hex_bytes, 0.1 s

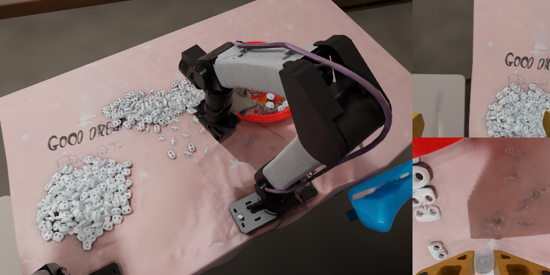R 26 670 368, 1 100 -3, 63 -3 -78, 13. L -422 394 239, -21 87 44, 90 -1 44, 94. Camera 699, 0 88 47, 100 0 0

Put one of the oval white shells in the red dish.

800800800800800800FFF800800800800800800000
